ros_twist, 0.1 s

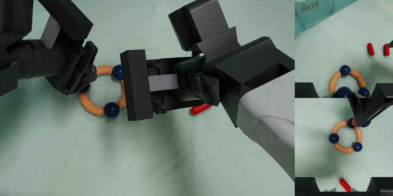R 267 -48 110, 14 47 -87, 94 21 26, 29. L 284 119 98, 44 -55 -71, -70 -71 12, 31. Camera 85 -15 649, 28 3 -96, 9 -100 0

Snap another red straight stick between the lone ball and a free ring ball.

right_twist: {linear: {x: 0.020, y: -0.087, z: -0.003}, angular: {x: -0.57, y: 0.01, z: 0.38}}
right_gripper: {position: 0.029}
left_twist: {linear: {x: -0.002, y: -0.002, z: -0.004}, angular: {x: 0.00, y: 0.00, z: 0.00}}
left_gripper: {position: 0.000}
